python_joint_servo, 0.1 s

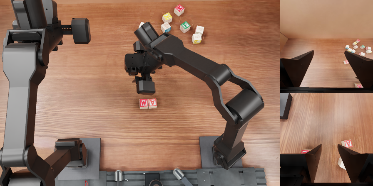R joints 37 107 74 -38 -23 -53, 286 50 87, -1 49 -87, 100 6 2, 44. L joints 1 69 74 -45 1 1, 350 251 314, 76 -1 -65, -2 -100 0, 86. Camera -49 32 894, 31 0 -95, -2 -100 -1
right.servo_j([0.644, 1.874, 1.295, -0.671, -0.408, -0.923])
right.gripper.move(0.044)
left.servo_j([0.017, 1.210, 1.291, -0.785, 0.022, 0.019])
left.gripper.move(0.086)

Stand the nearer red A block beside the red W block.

right.servo_j([0.612, 2.042, 1.536, -0.818, -0.385, -1.024])
right.gripper.move(0.045)
